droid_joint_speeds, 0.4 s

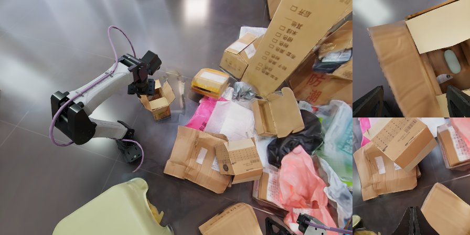R joints 4 70 80 -74 -28 -8, 251 -213 292, 36 49 -79, 39 -85 -35, 0. L joints 22 68 58 -70 -17 -34, 178 437 170, 3 33 -94, 84 -52 -15, 63. Camera 76 -18 810, 23 36 -90, 84 -54 0

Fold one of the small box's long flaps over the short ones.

[0.00, 0.00, 0.00, 0.00, 0.00, 0.00, 1.00, -0.07, 0.04, -0.07, -0.03, -0.09, -0.67, 0.24]
